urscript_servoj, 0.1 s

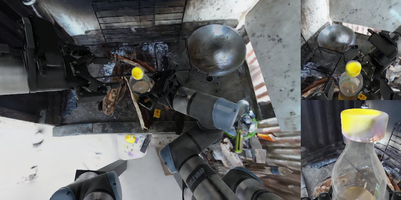R joints -53 -83 -133 8 111 -14, 448 10 330, 44 78 -44, 88 -47 4, 70. L joints -71 -63 -103 -95 41 78, 409 66 492, 35 -69 -64, -89 -45 0, 76. Camera 239 -52 813, 29 4 -95, 5 -100 -3
servoj([-0.9254, -1.4472, -2.3276, 0.1434, 1.9431, -0.2454]) # right
rq_move(52) # right
servoj([-1.2349, -1.1055, -1.7934, -1.6530, 0.7079, 1.3580]) # left
rq_move(35) # left

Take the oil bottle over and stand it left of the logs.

rq_move(170) # right
servoj([-1.3365, -1.1477, -1.8792, -1.4122, 0.7301, 1.2073]) # left
rq_move(51) # left
